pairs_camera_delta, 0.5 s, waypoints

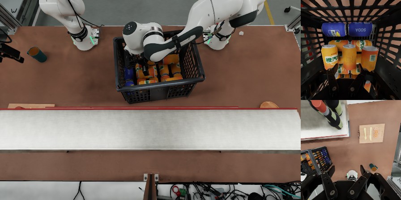R -548 -157 599, 5 21 98, -100 -5 6, 89. L -21 -196 967, 19 31 93, -12 -93 34, 77. Camera 1019, -1 -32 -95

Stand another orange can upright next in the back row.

L: position x=-4 y=+11 z=+34 rotation rx=-0.7 ry=-0.4 rz=+0.5 grip=-1
